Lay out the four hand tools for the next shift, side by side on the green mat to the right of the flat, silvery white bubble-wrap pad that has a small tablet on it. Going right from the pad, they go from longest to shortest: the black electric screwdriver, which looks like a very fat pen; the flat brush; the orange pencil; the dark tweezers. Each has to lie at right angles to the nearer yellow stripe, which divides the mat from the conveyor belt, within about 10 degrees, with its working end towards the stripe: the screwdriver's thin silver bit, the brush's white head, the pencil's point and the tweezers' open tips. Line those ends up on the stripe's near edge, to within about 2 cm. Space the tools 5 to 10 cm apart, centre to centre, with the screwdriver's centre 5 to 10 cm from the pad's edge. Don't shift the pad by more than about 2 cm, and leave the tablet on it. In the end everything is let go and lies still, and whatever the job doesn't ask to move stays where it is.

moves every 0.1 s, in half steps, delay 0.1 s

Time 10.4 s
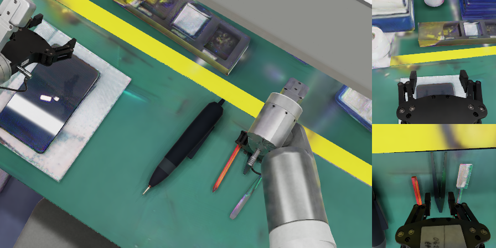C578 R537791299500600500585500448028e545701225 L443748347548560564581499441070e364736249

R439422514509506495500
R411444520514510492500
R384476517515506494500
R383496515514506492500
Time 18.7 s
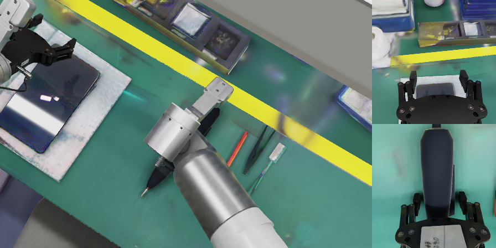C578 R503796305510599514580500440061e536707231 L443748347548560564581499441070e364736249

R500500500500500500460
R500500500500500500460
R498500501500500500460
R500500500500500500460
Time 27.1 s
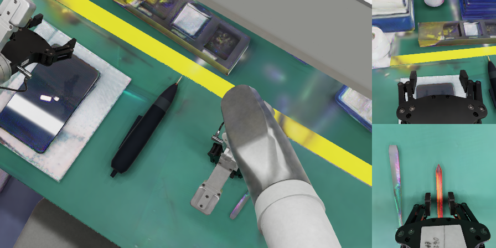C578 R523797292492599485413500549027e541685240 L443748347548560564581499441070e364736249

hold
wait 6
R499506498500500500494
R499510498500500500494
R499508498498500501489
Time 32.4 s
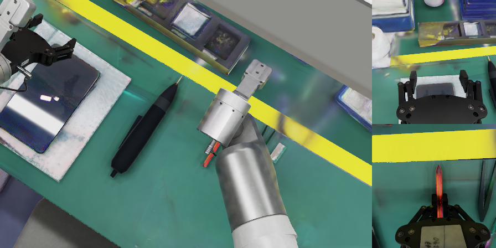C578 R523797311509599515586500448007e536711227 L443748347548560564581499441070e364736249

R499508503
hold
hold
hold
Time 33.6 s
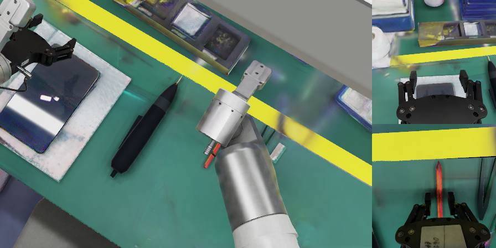C578 R523793310508599514586500448027e538709227 L443748347548560564581499441070e364736249

R534420446495504503500
R542444415491506508500
R554478396486508508500
R549502395486508508500
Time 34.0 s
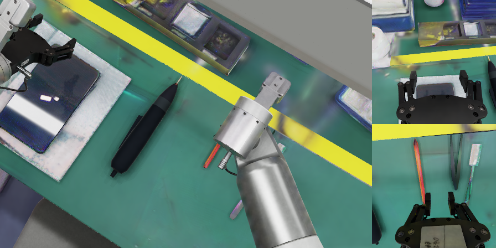C578 R529779295504600506583500445027e548702217 L443748347548560564581499441070e364736249

R539528414490508506500
R528540436491506505500e520482461
R513538465496502505500e510486485
R513528486
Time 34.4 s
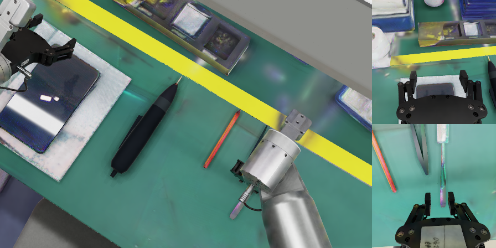C578 R535786281500600500581500441027e552700207 L443748347548560564581499441070e364736249

R505514497
R501506497
hold
hold
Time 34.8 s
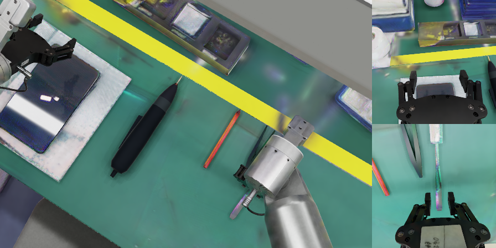C578 R535788281500600500581500441027e552700207 L443748347548560564581499441070e364736249

R500510500
R500518500
R499530498
R500536500
R499534498
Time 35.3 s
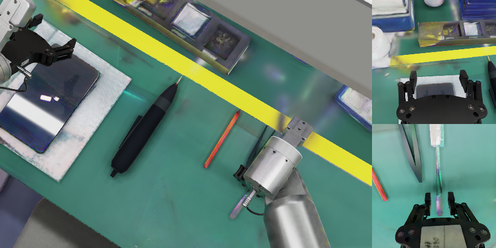C578 R536793282500600501581500441027e551702208 L443748347548560564581499441070e364736249

R499530498
R499522498
R498516497
R499510498
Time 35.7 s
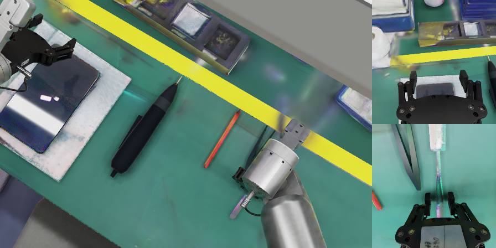C578 R535797281500600501581500441027e550703209 L443748347548560564581499441070e364736249

R500508500
R500504500
R499504498
R501504497
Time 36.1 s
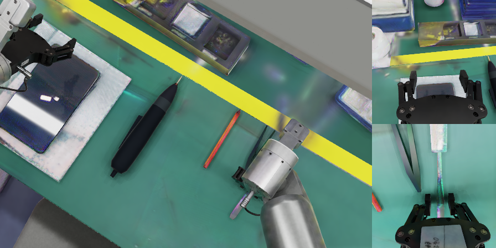C578 R535798282500600501581501442027e550704209 L443748347548560564581499441070e364736249

R501504497
R501504497
R501504497
R501504497
R501504497
R501506497499500498494
R501510497499500498494
R500508496498502501489
R503508494497502499489
R505506493497500499490
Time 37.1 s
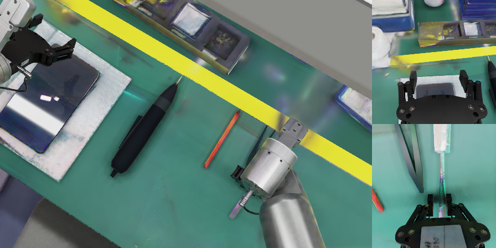C578 R535798282499600501581501441015e550704209 L443748347548560564581499441070e364736249

R503506494499500498492
R503504494499500498494
R503504494499502498495
R503504494500500500495
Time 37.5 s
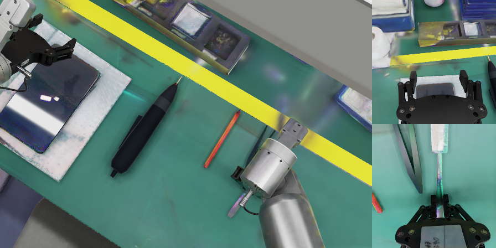C578 R535799282500600501581500441009e550704209 L443748347548560564581499441070e364736249

R503504494498500501495
R503504494497500499504
R503504494
R503504494
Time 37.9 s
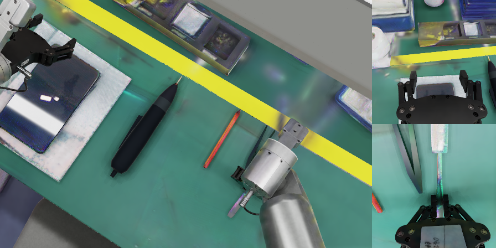C578 R535799282500600501581501442009e550704209 L443748347548560564581499441070e364736249

R502504495
R502504495
R503492494
R503482494
R490456510
R477436524
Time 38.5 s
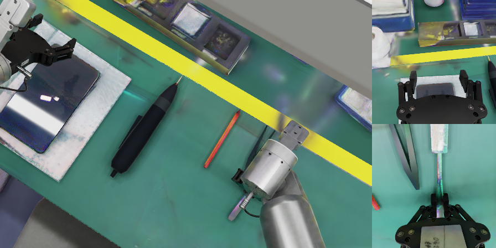C578 R535796280500600498581499441009e550703211 L443748347548560564581499441070e364736249

R445442554504496500500
R420458570504492500500
R397476578504492503500
R402490578501494502500
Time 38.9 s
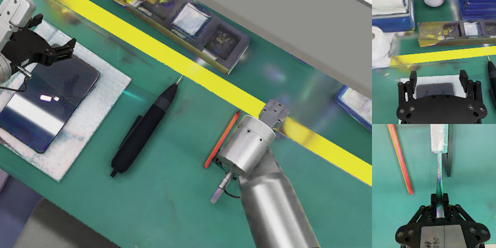C578 R521787292500600500583500444009e546704219 L443748347548560564581499441070e364736249

R408502572500492500500
R412508568500492500500
R430522555
R443532546
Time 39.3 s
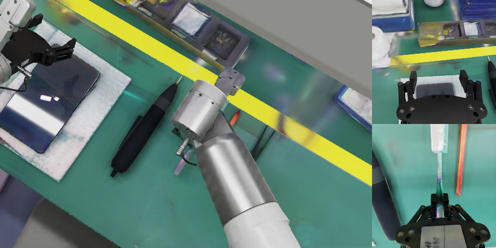C578 R504789305500600500585500448009e535707233 L443748347548560564581499441070e364736249

R470538524502498499500
R484542509
R500534500
R497520499
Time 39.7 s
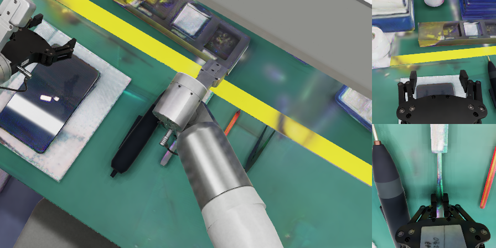C578 R500797308500600500586500448009e529709238 L443748347548560564581499441070e364736249

R498508501
hold
hold
hold
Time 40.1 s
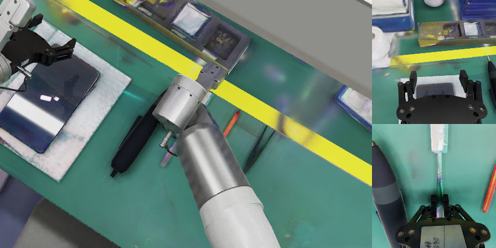C578 R500798308500600500586500448009e528709238 L443748347548560564581499441070e364736249

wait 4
R499498503500500500521
R501496502500500500521
R500494500500500500516
R501496497
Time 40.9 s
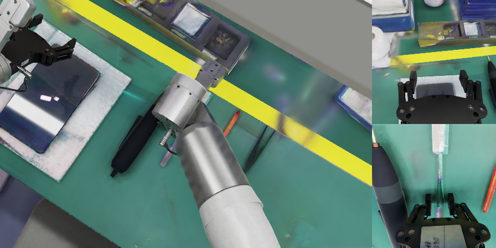C578 R499798309500600501586500449029e528709238 L443748347548560564581499441070e364736249

R501484497
R502470499
R511436499
R519410494503502498500
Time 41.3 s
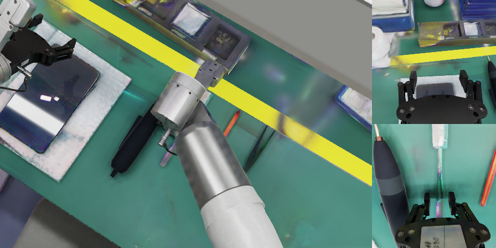C578 R499792307500600499586500449029e532706236 L443748347548560564581499441070e364736249

R551408481510502494500e573448462
R573418463514500492500
R599446447515502489500
R602466441515500489500
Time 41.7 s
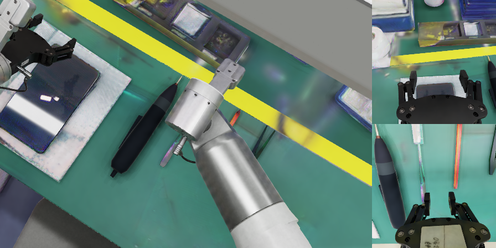C578 R512776301505600508586500449029e544699226 L443748347548560564581499441070e364736249

R606484436514502492500
R605494434512502493500
R609500432509502492500e541464397
R606500431508500493500e531462400
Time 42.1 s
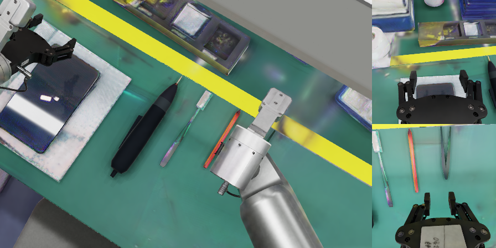C578 R533774289510598518586501449029e555693206 L443748347548560564581499441070e364736249

R606500431506500494500
R604500432505502497500
R590498443
R575498453
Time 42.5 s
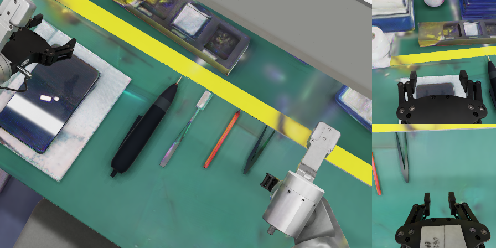C578 R553774277512597522586500449029e558686190 L443748347548560564581499441070e364736249

R548500471501502497500
R535500480
R513500490
R507498496
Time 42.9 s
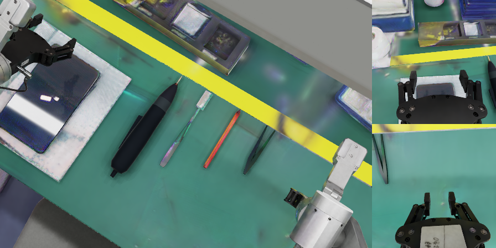C578 R560774273514597522586500449029e559684184 L443748347548560564581499441070e364736249

hold
hold
hold
hold
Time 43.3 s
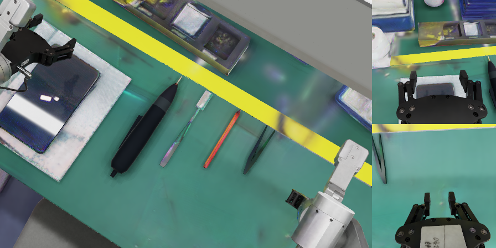C578 R560774273513597522586500449029e559684184 L443748347548560564581499441070e364736249

hold
hold
hold
hold
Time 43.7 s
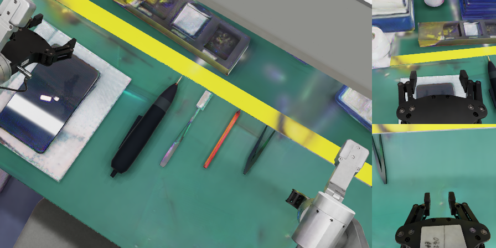C578 R560774273513597522586500449029e559684184 L443748347548560564581499441070e364736249

hold
hold
hold
hold
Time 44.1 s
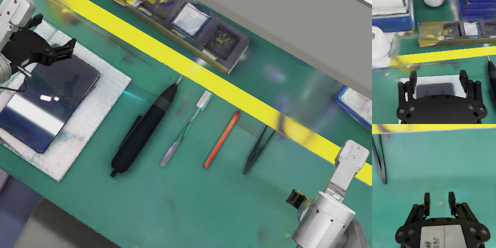C578 R560774273514597522586500448029e559684184 L443748347548560564581499441070e364736249

done
